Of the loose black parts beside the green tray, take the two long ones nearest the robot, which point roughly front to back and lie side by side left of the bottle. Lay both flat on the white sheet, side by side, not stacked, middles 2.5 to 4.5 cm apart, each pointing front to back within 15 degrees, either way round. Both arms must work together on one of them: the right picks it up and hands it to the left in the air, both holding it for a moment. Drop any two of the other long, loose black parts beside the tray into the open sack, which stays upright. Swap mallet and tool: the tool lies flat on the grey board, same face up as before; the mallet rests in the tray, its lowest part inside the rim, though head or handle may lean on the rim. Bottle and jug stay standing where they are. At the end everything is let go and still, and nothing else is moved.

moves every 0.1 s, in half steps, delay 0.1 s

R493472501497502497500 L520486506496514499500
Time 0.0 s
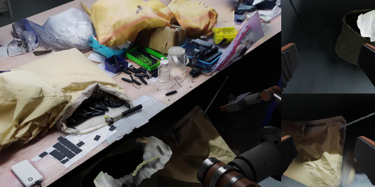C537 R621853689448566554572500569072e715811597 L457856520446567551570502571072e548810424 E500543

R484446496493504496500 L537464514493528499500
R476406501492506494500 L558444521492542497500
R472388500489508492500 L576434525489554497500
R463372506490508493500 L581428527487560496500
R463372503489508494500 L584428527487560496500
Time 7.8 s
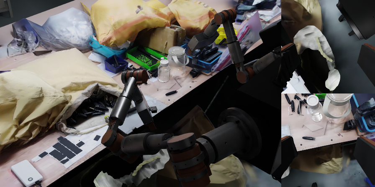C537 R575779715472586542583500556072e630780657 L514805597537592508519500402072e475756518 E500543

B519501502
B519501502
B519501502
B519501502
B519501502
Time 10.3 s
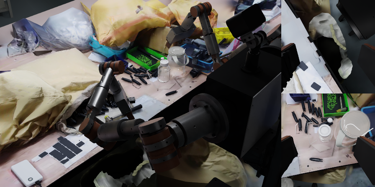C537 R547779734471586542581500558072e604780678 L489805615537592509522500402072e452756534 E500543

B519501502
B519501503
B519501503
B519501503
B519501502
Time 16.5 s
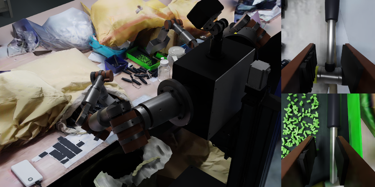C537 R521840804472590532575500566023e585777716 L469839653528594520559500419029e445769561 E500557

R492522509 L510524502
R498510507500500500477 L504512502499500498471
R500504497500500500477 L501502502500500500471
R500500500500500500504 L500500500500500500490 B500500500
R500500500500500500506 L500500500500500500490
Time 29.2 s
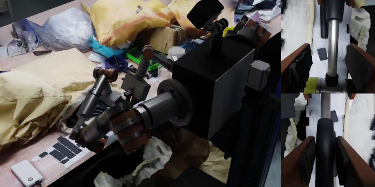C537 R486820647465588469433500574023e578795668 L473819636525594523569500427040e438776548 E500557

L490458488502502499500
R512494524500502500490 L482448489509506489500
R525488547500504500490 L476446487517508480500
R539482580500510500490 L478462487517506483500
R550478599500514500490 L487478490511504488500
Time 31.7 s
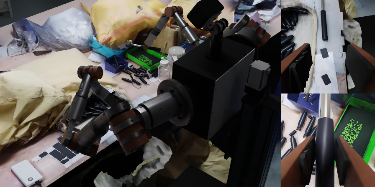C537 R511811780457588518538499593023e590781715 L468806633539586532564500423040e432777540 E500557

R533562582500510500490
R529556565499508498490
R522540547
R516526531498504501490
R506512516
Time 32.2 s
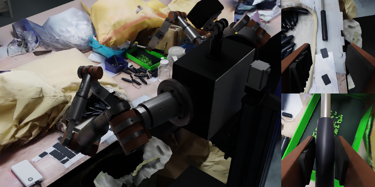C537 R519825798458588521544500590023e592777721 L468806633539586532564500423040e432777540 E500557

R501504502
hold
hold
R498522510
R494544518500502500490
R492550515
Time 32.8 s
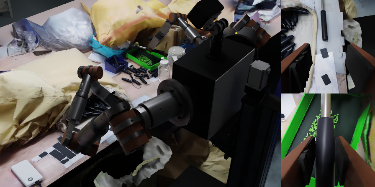C537 R519829801458588522546500589023e592776721 L468806633539586532564500423040e431777540 E500557

R489544515500502500490
R492542509
R495540504
R497532500
R500524500
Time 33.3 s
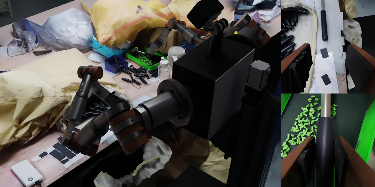C537 R518841805459588523547499588023e589773722 L468806633539586532564500423040e431777540 E500557

R500514500499500498518
R499504498499500498518
R497498500500500500512
hold
hold
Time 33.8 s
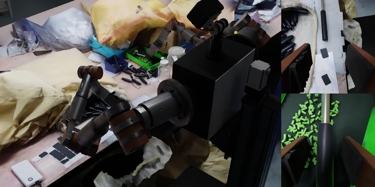C537 R517843805459588522547500588040e589773722 L468806633539586532564500423040e431777540 E500557

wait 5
R502474496
R505448493
R503420485
R502398475503502500500
R495424439501508502488
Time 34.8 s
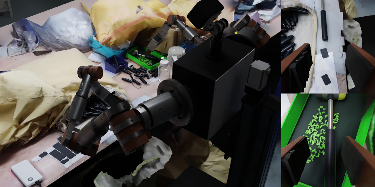C537 R517829801458588522547500588040e590776720 L468806633539586532564500423040e431777540 E500557

R483444412503514503488
R479476389501514502500
R478494385500514500500
R475496382500516500500
R474492383501516502500
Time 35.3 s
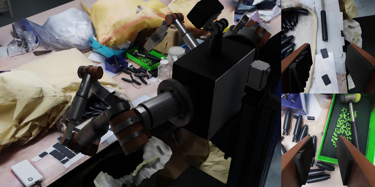C537 R513818777461587529559499580028e591788706 L468806633539586532564500423040e431777540 E500557

R474492380501516502500
R474494383501516502500
R474494383501514502500
R474494380501514502500
R480516388501512502500
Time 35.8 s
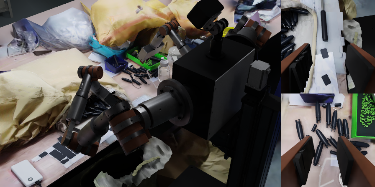C537 R507815746465586537572499570028e587797686 L468806633539586532564500423040e431777540 E500557

R488538394500508500500
R493558427
R490566461
R492558491
R489548509
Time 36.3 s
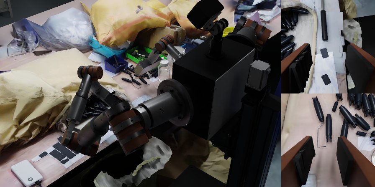C537 R503827727467586539575499566028e588801670 L468806633539586532564500423040e431777540 E500557

R488538513
R489532512
R494516508
R500504503
hold
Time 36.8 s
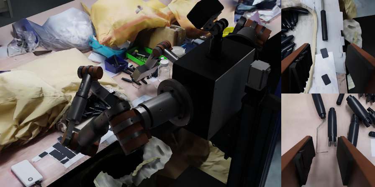C537 R500835728467587538575499567028e589802670 L468806633539586532564500423040e431777540 E500557

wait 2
R499514511
R499528524
R498530523
R496526517
R493522511
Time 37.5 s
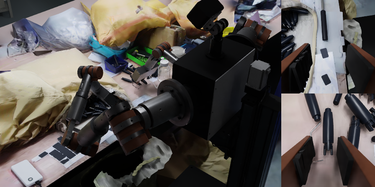C537 R500840732467586538575499566028e589802671 L468806633539586532564500423040e431777540 E500557

R492522509
R492522509
R494520508
R497510505500500500472
R500502500500500500472
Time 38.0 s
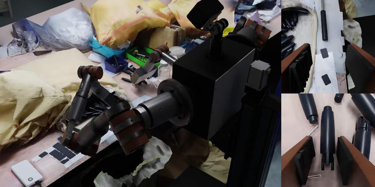C537 R498845735467586538575499567023e589801673 L468806633539586532564500423040e431777540 E500557

R500502500500500500482
R500500500500500500482
R500500500500500500482
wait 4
R500474497
R502448496
R499422477501490502490
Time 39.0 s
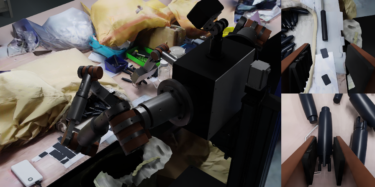C537 R498842735467587538575499566018e589801673 L468806633539586532564500423040e431777540 E500557

R498408454501482502490
R493428424500462500490
R487450401498444501490
R487462395500442503490
R489466394501442502490
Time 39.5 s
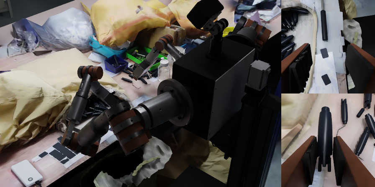C537 R496824716456586525549500587018e589801674 L468806633539586532564500423040e431777540 E500557

R488472390500442500490
R483474388500442500490
R477478386500442500490
R472484387500444500490
R468490385500448500490
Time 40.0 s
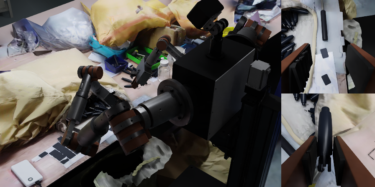C537 R492818686450586498495499600018e589800676 L468806633539586532564500423040e432777540 E500557

R465496385500452500490
R462500388500454500490
R462502388500454500490
R468500404501460502490
R471498414500464500490
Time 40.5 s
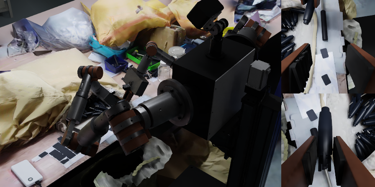C537 R482818655456587476451499587018e580796673 L468806633539586532564500423040e431777540 E500557

R479500439500474500490
R485498458498484501490
R493500480500492500490
R499500496e496496508
Re501498510
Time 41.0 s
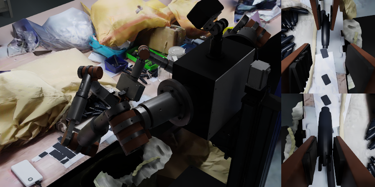C537 R478818643461587469437500577018e574792670 L468806633539586532564500423040e432777540 E500557

hold
hold
hold
L508524509
L515548521
L518550521
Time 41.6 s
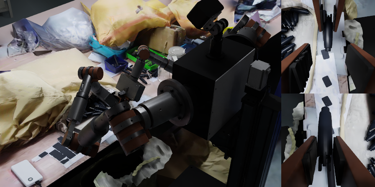C537 R478817643461587469436499577018e574792670 L469809634539586533564501423040e433777540 E500557

L518544519
L516534513
L511524507
L505512503500500500460
L501504502498500501460
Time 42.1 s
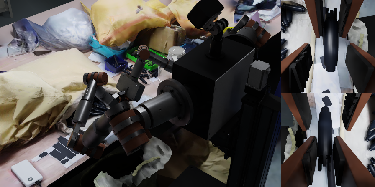C537 R478817643461587469436499577018e574792671 L472818638539586533564500423030e437780542 E500557

L501500502500500500482
L500500500500500500484
L499500498500500500484
L500500500500500500484
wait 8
R500500500500500500516
R500500500500500500516
R500500500500500500511
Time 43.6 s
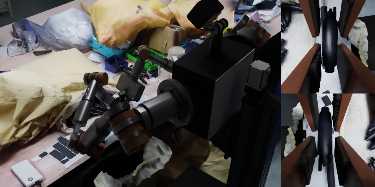C537 R478818643461587469436499577028e574792671 L473818638538586532564500423017e437781542 E500557

hold
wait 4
R510476512500504500500
R522452523
R528462552500530500494 L484500487500484500490
R534482574500558500494 L466502476500470500490
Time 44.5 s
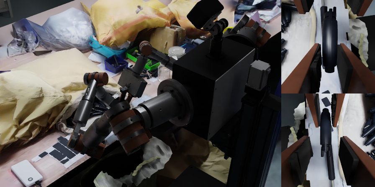C537 R481811647459587471441499581031e575792672 L472818638538586533566500425017e437782540 E500557

R536498577501562502500 L448508460500456500490
R534504574500560500500 L434506451500442500490
R536508577500562500500 L435512445500438500490
R538510581500564500500 L439516447500438500490
R537514587500562500500 L447520450500438500490
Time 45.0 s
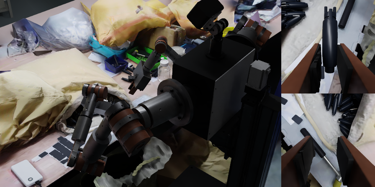C537 R490810668450586500498499600028e585799670 L457820627517587547594500465017e439791524 E500557

R539518595500562500500 L448522452500438500490
R543524603500560500500e528514505 L455526454500440500490
R544528607500560500500e526512512 L461528457502438499490
R545530614500558500500 L462532456502438499490
R545534614500554500500 L462532456499438498490
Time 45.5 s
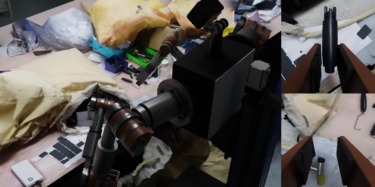C537 R502816696457586528554500584028e591803669 L443826615487586549597501525017e452802513 E500557

R546536616500552500500 L469532461499444498490
R545536614500552500500 L474534467500452500490
R532540596499542498500 L491536474500474500490
R520542575499530498500 L507536484500494500490e533512477
R506542550500516500500 L505522490e522508486
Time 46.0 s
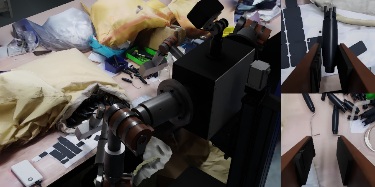C537 R512826724473586543585500553028e593803670 L437834606469586540580500560017e465808509 E500557

R493544529 L503508497
R491540521
R493536516
R497520508
R501504502
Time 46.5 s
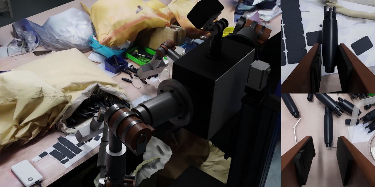C537 R510836732475586544587500549028e594803672 L437837605469587539579501561017e467809507 E500557

hold
hold
R495514507507500489500 L503514495
R491530511512498477500 L507530489
R488530510510498484500 L508532491
R490528513505498493500 L505526493
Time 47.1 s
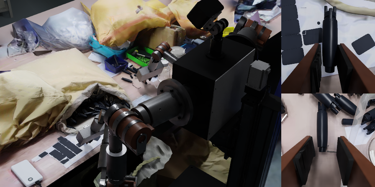C537 R511840735484586549587488548028e591802673 L438840605469586540580500560017e468809506 E500557

R496528514 L502522496
R496522514 L499518498
R498512507500500500472 L500510500500498500514
R501504502500502500472 L500502500500498500509
R502500499500500500483
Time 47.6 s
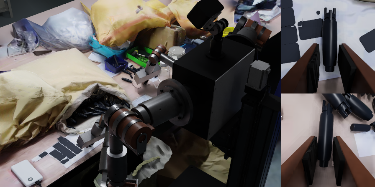C537 R508845737485585550586486549018e590801674 L438844604469586540579501561024e469810503 E500557

R502500499500500500483
R500502500502500499483
hold
hold
hold
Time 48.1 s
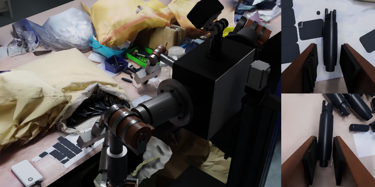C537 R508845737485585551586486549018e590801674 L438844604469586540579501561026e469810503 E500557

hold
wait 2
R509492489 L494476508
R516482479 L487450516
R510452478 L488424532502514499515
R506424482 L492408543502528499515
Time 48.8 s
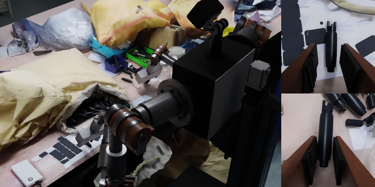C537 R511842734486585551586485549018e591802673 L437838606470587540580501560031e466808507 E500557

R491422455496476501490 L511424538501544502500
R479430426496454501490 L529442528501558502500
R475446416497446503490 L534450521500560500500
R476466413494442502490 L534454521501560502500
R475472409496440501490 L538456526501560502500e447468524
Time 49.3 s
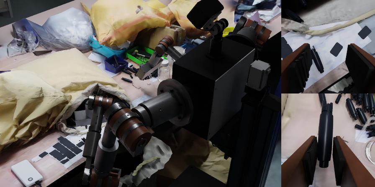C537 R506824717469587539564488576018e592802674 L443821614492587549599500516041e450801515 E500557

R473472410496442501490 L539460527500560500500e452464533
R471476404494440500490 L544464533500560500500
R469478403496440501490 L544466536501558502500
R463482398494442502490 L550470544501560502500
R458486392494442502490 L554472548500560500500
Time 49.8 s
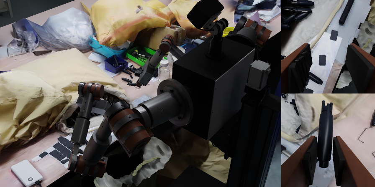C537 R498818691454588512512493599018e592801678 L456811622521586546591500458041e438791524 E500557

R454492387496444501490 L550476544500552500500
R454498387494446500490 L539480540501544502500
R452500388494448500490 L530484529500532500500
R452500391496450501490 L520490520500520500500
R456500403496456501490 L511494509500512500500
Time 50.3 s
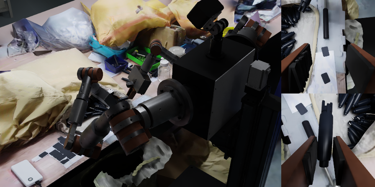C537 R486818661455588484461497592018e583797677 L467806632538586534566500425041e434780539 E500557

R462500416496462501490
R473500441497472500490
R482500460497482500490
R490500479498492501490
hold
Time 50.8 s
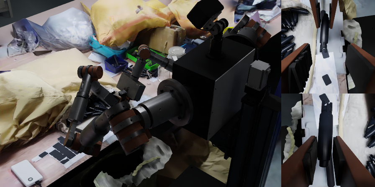C537 R478818644461587469437500578018e575792673 L468806633539586532564500423041e434779541 E500557

hold
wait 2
L508524512
L516546525
L520550523
L517544520
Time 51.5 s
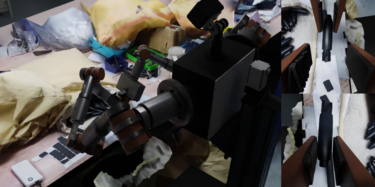C537 R478818644461587469437499578018e574792673 L470811636539586532564500423041e436780542 E500557

L515536514
L512526508
L507512505500500500460
L501504502500500500460
L500500500500500500481
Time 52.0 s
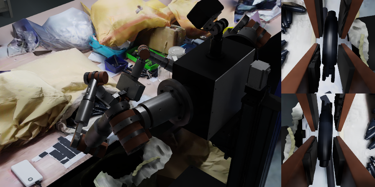C537 R478818644461587469437499578018e574792673 L473818639539586532564500423019e439782543 E500557

L500500500500498500483
L500500500500498500483
L500500500500500500483
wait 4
R500500500500500500517
R500500500500500500517
R500500500500498500511
hold
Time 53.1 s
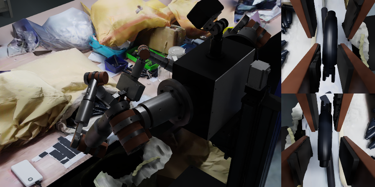C537 R478818644461587469437500578034e574792673 L473818639539586532564501423018e440782543 E500557

hold
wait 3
R512478511
R521456521500502500500
R519462565500526500507 L487502490500484500490
R519480602500546500507 L472504482500470500490
